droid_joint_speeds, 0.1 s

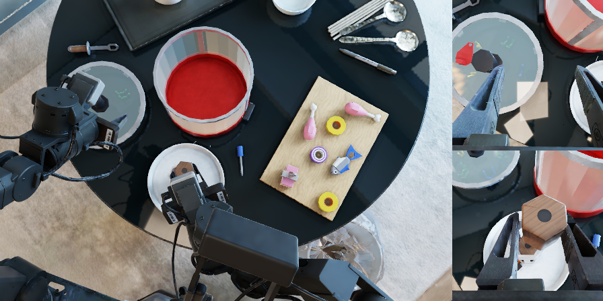R joints 72 117 -60 -49 -37 -16, 292 121 179, 66 57 -50, 66 -75 0, 35. L joints -7 66 -40 -6 3 1, 352 298 202, 64 -6 -76, -9 -100 0, 64. Camera 239 19 960, 15 6 -99, 34 -94 0

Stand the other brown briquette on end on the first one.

[0.05, 0.06, -0.02, -0.03, -0.05, 0.01, 0.91, 0.00, 0.00, 0.00, 0.00, 0.00, 0.00, 0.35]
